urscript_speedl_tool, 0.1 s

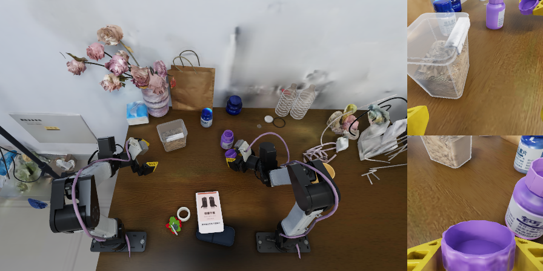R 147 908 487, -75 41 52, 57 0 82, 49. L -198 863 464, 80 40 45, 48 3 -88, 94. Camera 977, 2 84 54, 100 -3 0

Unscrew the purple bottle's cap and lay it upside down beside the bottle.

speedl(in_tool([-0.054, 0.003, 0.054, 0.00, 0.00, 0.00]), a=5) # right
rq_move(241) # right
speedl(in_tool([-0.033, -0.122, 0.004, -0.12, 0.19, 0.02]), a=5) # left
rq_move(0) # left
